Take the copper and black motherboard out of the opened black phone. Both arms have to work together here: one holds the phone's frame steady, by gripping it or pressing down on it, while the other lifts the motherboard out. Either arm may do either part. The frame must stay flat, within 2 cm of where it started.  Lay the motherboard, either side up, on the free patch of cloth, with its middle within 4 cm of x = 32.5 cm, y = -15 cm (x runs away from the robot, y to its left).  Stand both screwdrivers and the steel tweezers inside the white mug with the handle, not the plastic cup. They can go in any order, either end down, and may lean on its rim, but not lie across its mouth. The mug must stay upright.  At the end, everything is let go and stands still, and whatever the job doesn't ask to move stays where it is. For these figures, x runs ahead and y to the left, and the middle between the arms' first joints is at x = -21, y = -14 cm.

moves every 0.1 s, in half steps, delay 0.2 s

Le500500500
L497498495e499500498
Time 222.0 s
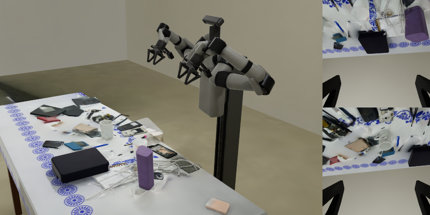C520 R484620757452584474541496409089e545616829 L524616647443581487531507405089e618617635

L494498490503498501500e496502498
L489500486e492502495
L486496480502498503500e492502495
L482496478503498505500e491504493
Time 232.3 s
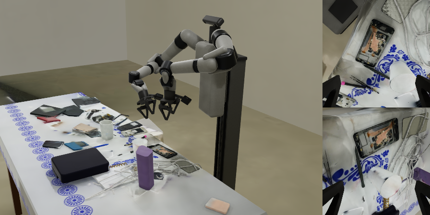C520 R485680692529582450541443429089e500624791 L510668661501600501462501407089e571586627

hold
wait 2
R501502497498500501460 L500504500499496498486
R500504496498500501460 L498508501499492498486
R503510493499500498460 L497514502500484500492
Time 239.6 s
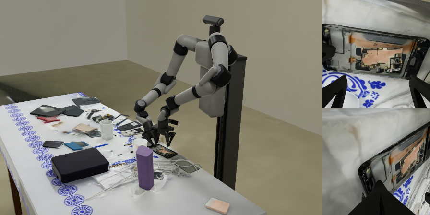C520 R492720678532575442538434436000e510649771 L502710665499600500578501437074e566606629

R508516509 L508532502
R508516509 L505518501
R509516511 L504514502502500499500
R508514509 L501514502
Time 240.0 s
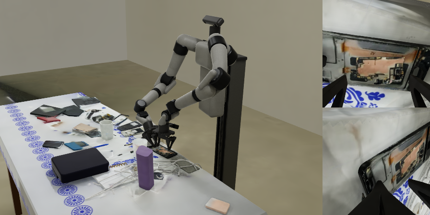C520 R492720678532575442538434436000e510649771 L504715665500600500578500437074e565609629

R508514509 L503514501
R509516511 L501512502
R509516511 L499510503
R509516511 L501510502
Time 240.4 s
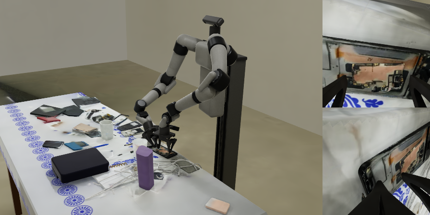C520 R492720678532575442538433436000e510649771 L504718665500600501578500437074e565611630

R509516511 L501510502
R509516511 L498510501
R509516511 L498506501
R509516511 L498504501
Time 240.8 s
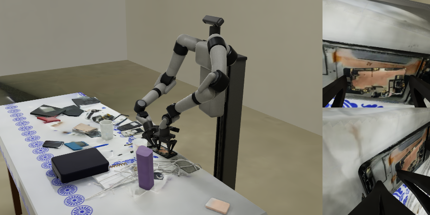C520 R492720678532575441538433436000e510649771 L504720665500600501578500437074e564612630

R509518511 L499502503
R510518513 L499502503
R510518513 L499502503
R510518513 L499502503
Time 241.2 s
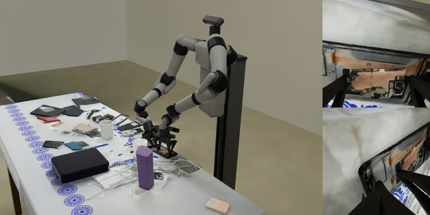C520 R492720678532574441538433436000e510649771 L504720665500600501578500437074e564612630

R510518513 L499504503
R510518513 L499504503
R510518513 L499502503
R510518513
R510518513 L499502503500502500480
R510518513 L499502503500502500480
R510518513 L501504502500500500489
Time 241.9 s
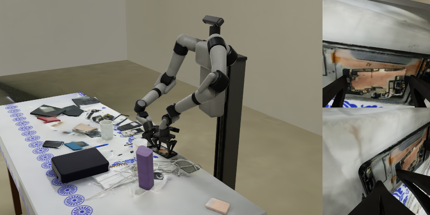C520 R492720678532574441538433436000e510649771 L504720665500600501578500437066e564612630

R510518513 L501504502500500500491
R510518513 L501502502500500500491
R510518513 L501502502502500499490
R510518513 L501492502
R510518513 L501482502
R510520513 L500462500
R510520513 L501446502
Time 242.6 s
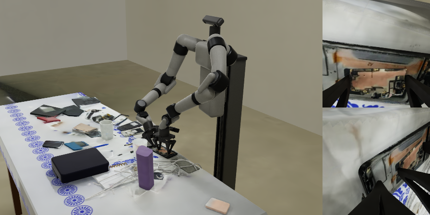C520 R492720678532574441538433436000e510649771 L504720666500600501577501437065e564611630

R510520513 L497452495
R510520513 L499466494
R510520513 L503484498
R510520513 L503492501
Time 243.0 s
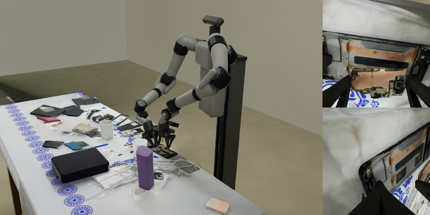C520 R492720678532574441538433436000e510649771 L503712666499600502577502437065e566608629

R510520513 L503496501
R510520513 L503496501
R511520514 L503496501
R511520514 L503496501
R510520513 L503496501
R510520513 L503496501
R510520513
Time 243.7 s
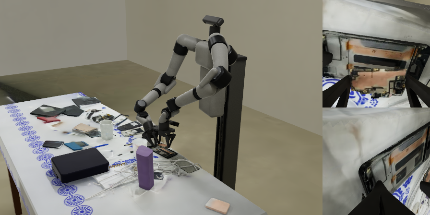C520 R492720678532574441538433436000e510649771 L503711666500600502577501437065e566607629

R511520514
R511520514
R508512509
R505506504
R504494502506498499500
R501480497
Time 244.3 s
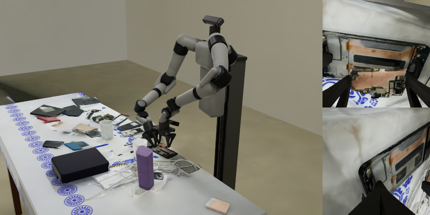C520 R492720678532574441538433436000e510649771 L504711666500600502577501437065e566607629

R499460503
R495440508503498505500
R484442535507496512500
R478454557514496515500
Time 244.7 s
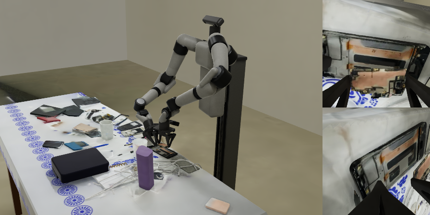C520 R493713678533575443537434435000e509647774 L504711666500600502577501437065e566607629

R480476552512498512500
R481476549512498512540 L493496504
R479468555513498513540 L489494509
R474460565515496517540 L484492512498500501490
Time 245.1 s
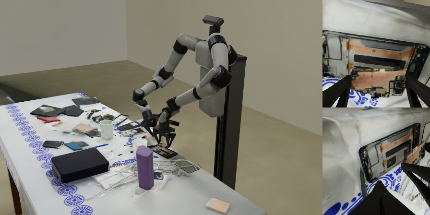C520 R489706686529581448543441432007e506641783 L504711666501600501578501437065e566607629

R475474543510498513540 L487494510
R482476544510498513534 L477486521498502504490
R485470553513498513521 L465480528
R476460566515496517507 L455474538499502505490
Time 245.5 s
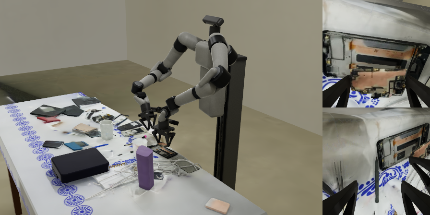C520 R485699695522586454549449430068e504633790 L503710667501600500578499437065e565607629

R476474545512500512500 L467482527
R483474541511498510500 L460482526498500504490
R486470550513496513500 L448480534495498503490
R477460563515496517500 L431472544496500505490
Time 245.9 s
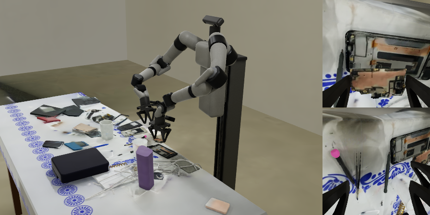C520 R482692705515591461555459427074e503625798 L496706674500600498577499436065e559608632

R478470546510498513500 L451480534
R483472545512498512500 L450490521498500504490
R484466551513496513500 L440494517496498505490
R477458563515496517500 L423492523494498506490
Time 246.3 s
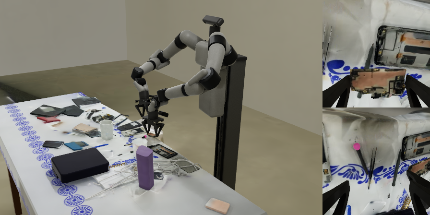C520 R478687712509594466559467426074e504618802 L487702680498600496576499435065e553611635

R481470546510498513500 L447492528
R484472547511498510500 L445502517
R480464552512498512500 L435512504497500502490
R474454562515498517500 L420514499494498506490
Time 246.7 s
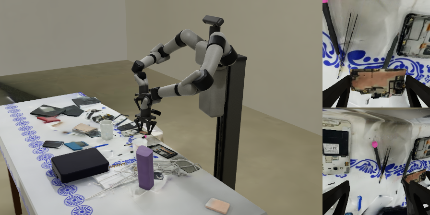C520 R475681722503596473562477425074e505610807 L476701684495600495576500435065e546614640

R479466543510498513500 L452512517
R484472540509498511500 L454518513
R485472542509498511500 L441526498498502501490
R483466550512498512500 L428532485495498503490
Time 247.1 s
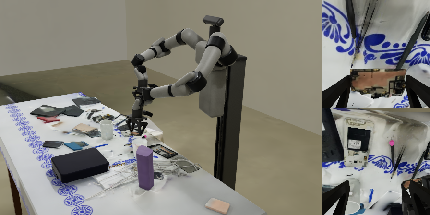C520 R471675730495598479565487425074e507602811 L464703685493599492576500435065e539617647

R481472535509498511500 L453522503
R487476529505498509500 L453522514502504503490
R490476530505498509500 L439526507500504504490
R489478532507498508500 L440528497
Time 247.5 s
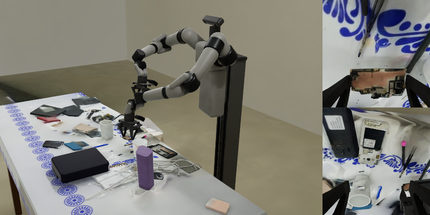C520 R469670737489598484567495426074e509597813 L452708681492599489576499435065e532620656

R491482524506498506500 L457536507
R493484516504498507500 L464544517501502502490
R497488511 L484546519
R500494504 L504548530
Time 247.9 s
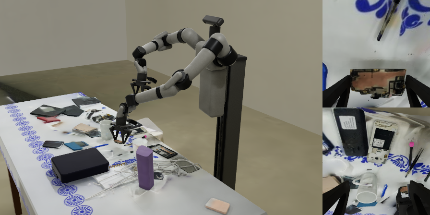C520 R467667742486598487567500426074e510594815 L440713676489598486577500436065e525622669

R498494501 L509540527506504499490
R500494500 L508528514
R500494500 L505516509502500499514
R500496500 L501506506502500499513
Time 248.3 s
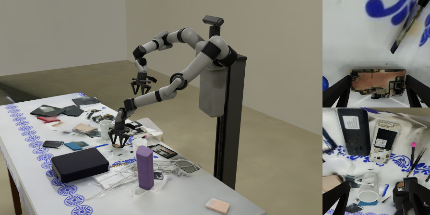C520 R467667742485598488567501426074e511593815 L441720679490599487576500435065e523626676

L498502513502502499510
R500496500 L501502509
L505506509
R500496500 L506506506
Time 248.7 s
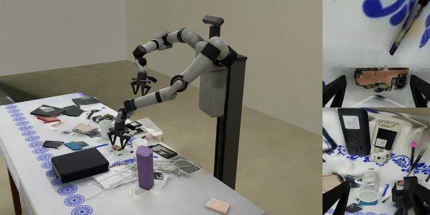C520 R467667742485598488567501426074e511593815 L440720679489599487576500435076e523627676

L504496502
L502486503
L501464495
L499448487
